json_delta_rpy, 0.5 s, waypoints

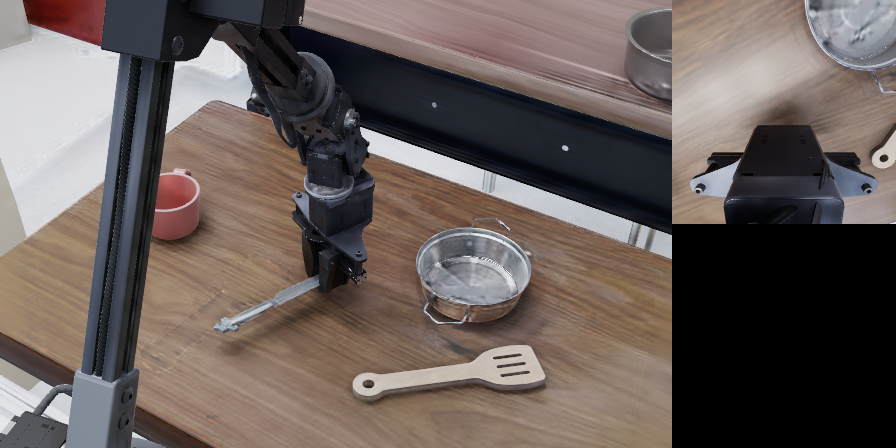R 323 72 29, 0 0 -100, -39 -92 0, 14. Camera -173 -265 589, 64 42 -64, 55 -83 0

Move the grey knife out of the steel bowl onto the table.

{"arm": {"position": {"x": -1.7, "y": 1.8, "z": -14.7}, "rotation": {"roll": -0.1, "pitch": 0.0, "yaw": 0.6}, "grip": 0.54}}
